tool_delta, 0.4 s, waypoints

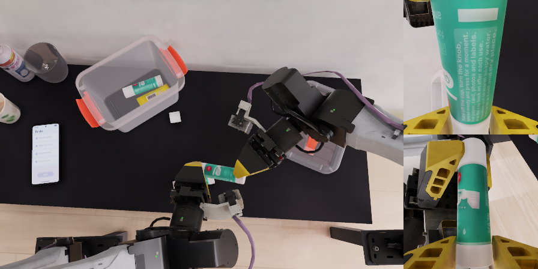R 79 584 64, -73 32 -61, 32 94 12, 29. L -6 609 69, 18 44 88, 17 87 -47, 27. Camera 771, 0 97 23, 100 0 0

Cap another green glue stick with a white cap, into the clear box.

R501506498498501501519 L502504504501501498473
